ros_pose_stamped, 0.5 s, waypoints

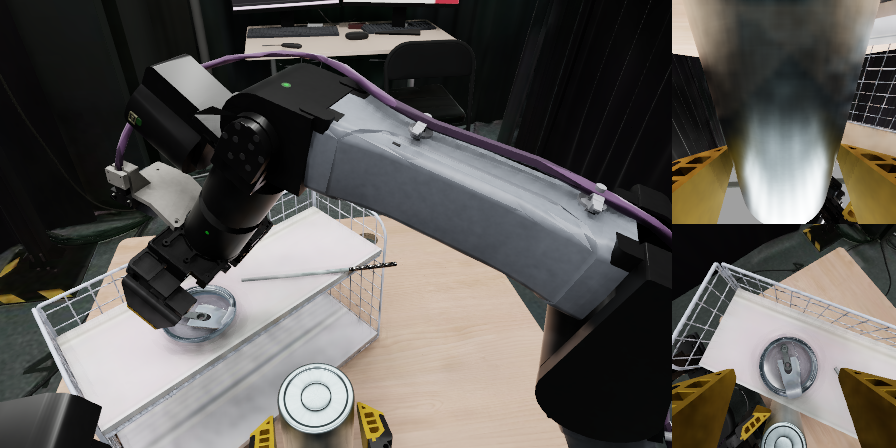R 275 122 283, 30 48 -82, 85 -53 0, 93. L 178 0 126, 100 2 -5, -2 100 0, 93. Camera -72 11 595, 79 -11 -60, -14 -99 -1
right_pose: {position: {x: 0.2747, y: 0.1223, z: 0.2828}, orientation: {x: -0.835, y: -0.461, z: -0.261, w: 0.146}}
right_gripper: {position: 0.0928}
left_pose: {position: {x: 0.1776, y: 0.0005, z: 0.1261}, orientation: {x: -0.010, y: 0.724, z: 0.007, w: 0.689}}
left_gripper: {position: 0.0926}

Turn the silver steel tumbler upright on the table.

left_pose: {position: {x: 0.1839, y: -0.0032, z: 0.1179}, orientation: {x: -0.013, y: 0.727, z: 0.021, w: 0.686}}
left_gripper: {position: 0.0601}
